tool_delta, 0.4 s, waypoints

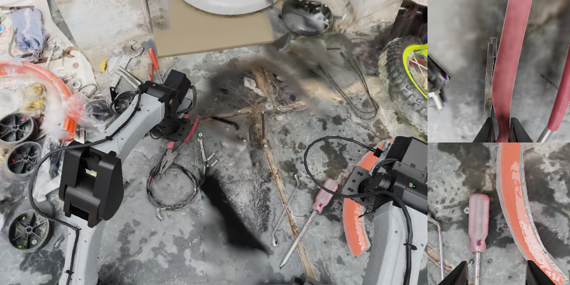R 334 687 184, 18 94 29, 84 1 -54, 42. L -120 826 383, 1 100 7, 95 1 -31, 13. Camera 859, 0 91 40, 100 0 0

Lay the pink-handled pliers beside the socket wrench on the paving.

R500500500500500500501 L508512466499510499487
